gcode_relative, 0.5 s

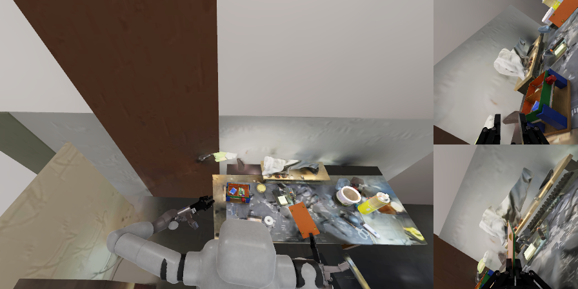R 211 -456 105, 98 4 19, 19 -49 -85, 3. L 368 125 175, 44 -89 13, -44 -34 -83, 26. Camera -63 66 1197, 65 3 -76, 4 -100 -1

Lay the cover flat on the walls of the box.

T1 G91 G1 X38.4 Y109.7 Z39.9 A-34.8 B-10.4 C17.5 S0.0
T2 G91 G1 X-13.2 Y2.3 Z4.7 A0.4 B-20.7 C-6.1 S24.2
